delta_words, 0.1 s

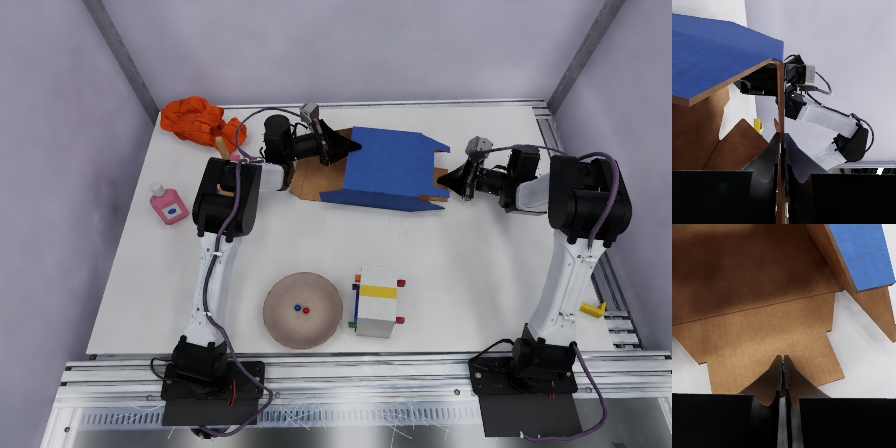R 256 835 615, -87 20 45, 45 -7 89, 0. L 31 741 649, 96 -1 29, -1 -100 0, 3. Camera 855, -2 86 50, 100 2 0

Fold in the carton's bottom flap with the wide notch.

R left 1 down 12 near 8 tipnear 3 L down 11 away 12 tipnear 2 ccw 2 tipleft 1 close 3
